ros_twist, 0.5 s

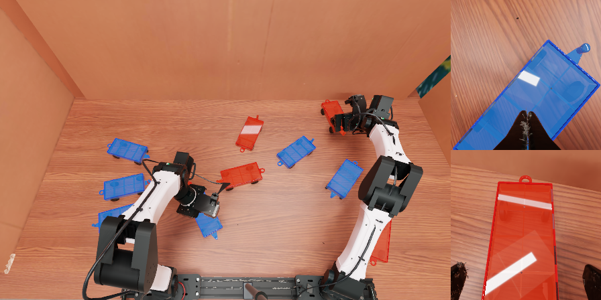R 613 -412 77, 69 13 -71, 21 -98 2, 97. L 226 144 80, -17 -40 -90, -93 36 2, 0. Camera 17 54 890, 48 2 -88, 1 -100 -2

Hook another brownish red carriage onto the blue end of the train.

right_twist: {linear: {x: 0.004, y: 0.003, z: -0.044}, angular: {x: 0.01, y: 0.02, z: -0.02}}
right_gripper: {position: 0.098}
left_twist: {linear: {x: 0.000, y: 0.000, z: 0.000}, angular: {x: 0.00, y: 0.00, z: 0.00}}
left_gripper: {position: 0.000}
